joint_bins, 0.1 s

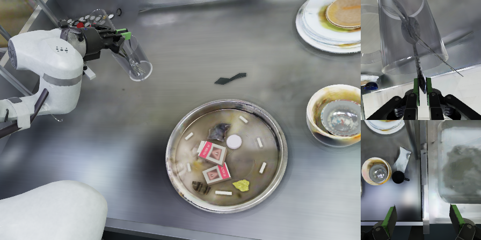R joints -3 -62 -7 -161 -3 125 -7, 346 -353 384, 44 1 -90, 3 -100 0, 88. L joints -92 -60 111 -123 1 179 -90, 679 497 177, 76 -36 -55, 56 79 25, 14. Camera 4 1 721, 51 35 -78, 20 -94 -28

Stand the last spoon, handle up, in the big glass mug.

128 128 128 128 128 128 128 255 128 128 128 128 127 128 129 0
